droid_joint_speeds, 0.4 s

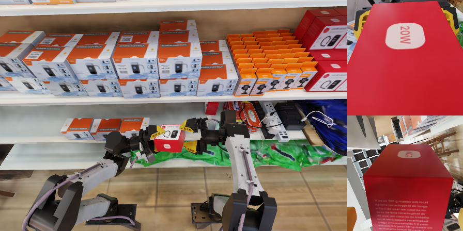R joints -7 70 60 -64 -77 32, 230 -94 184, 18 96 -21, -29 -15 -94, 86. L joints -20 72 25 60 60 61, 235 -9 169, 16 -98 11, -29 -15 -95, 52. Camera -111 -55 748, 62 0 -78, -1 -100 -1

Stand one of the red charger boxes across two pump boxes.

[0.19, -0.14, -0.20, 0.67, 0.12, 0.63, 0.09, 0.00, 0.00, 0.00, 0.00, 0.00, 0.00, 0.60]
